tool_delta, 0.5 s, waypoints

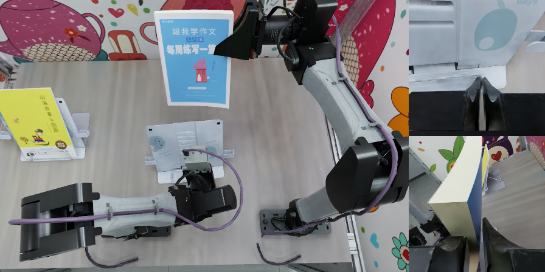R 24 454 374, -100 0 1, 1 44 90, 14. L 7 777 170, 15 59 79, 97 -25 0, 3. Camera 810, -1 94 35, 100 1 0

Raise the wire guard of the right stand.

R500500500500500500486 L503501493497536507497
